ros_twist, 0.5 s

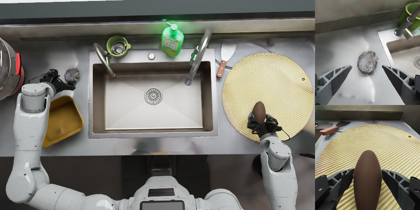R 326 -475 219, 68 -9 -72, -12 -99 1, 64. L 525 448 248, 49 -13 -86, -25 -97 0, 78. Camera 303 -2 1316, 8 1 -100, -2 -100 -1

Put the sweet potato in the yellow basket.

right_twist: {linear: {x: 0.000, y: 0.002, z: 0.005}, angular: {x: 0.01, y: 0.00, z: 0.00}}
right_gripper: {position: 0.023}
left_twist: {linear: {x: -0.006, y: 0.000, z: 0.007}, angular: {x: 0.00, y: -0.01, z: -0.01}}
left_gripper: {position: 0.079}
